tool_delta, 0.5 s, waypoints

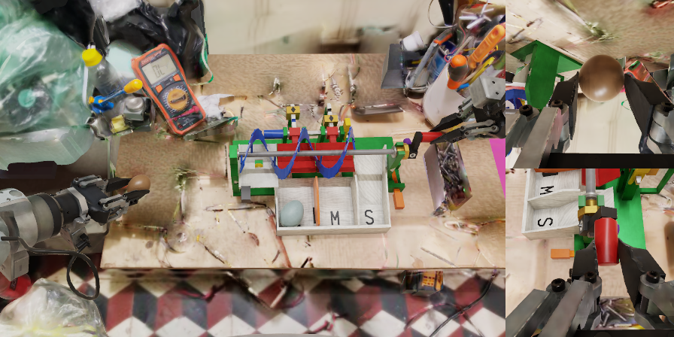R 320 680 397, -64 77 -1, -2 -1 100, 18. L -217 740 326, 54 64 54, -76 10 64, 37. Camera 844, -1 90 44, 100 1 0

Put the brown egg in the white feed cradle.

R500500500500500500482 L433355582460488449463
